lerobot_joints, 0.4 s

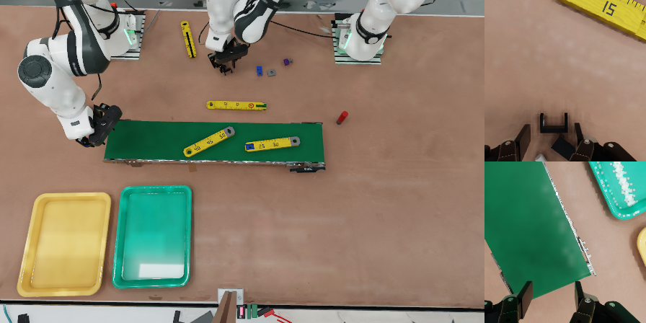R joints -50 1 62 -135 -3 136 -50, 490 -420 163, 0 1 -100, 90 -43 -1, 53. L joints -82 28 4 -119 5 147 -108, 119 -40 24, 8 4 -100, 41 -91 0, 54. Camera 865 19 1036, -32 1 -95, -1 100 1
{"right_j1.pos": -49.9, "right_j2.pos": 1.1, "right_j3.pos": 61.9, "right_j4.pos": -134.7, "right_j5.pos": -2.8, "right_j6.pos": 135.5, "right_j7.pos": -50.5, "right_grip.pos": 59, "left_j1.pos": -82.5, "left_j2.pos": 28.3, "left_j3.pos": 3.7, "left_j4.pos": -119.4, "left_j5.pos": 5.3, "left_j6.pos": 147.2, "left_j7.pos": -108.4, "left_grip.pos": 61}

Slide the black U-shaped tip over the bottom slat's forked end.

{"right_j1.pos": -49.9, "right_j2.pos": 1.1, "right_j3.pos": 61.9, "right_j4.pos": -134.7, "right_j5.pos": -2.8, "right_j6.pos": 135.5, "right_j7.pos": -50.5, "right_grip.pos": 59, "left_j1.pos": -82.2, "left_j2.pos": 29.5, "left_j3.pos": 3.6, "left_j4.pos": -119.0, "left_j5.pos": 4.6, "left_j6.pos": 148.1, "left_j7.pos": -107.6, "left_grip.pos": 61}
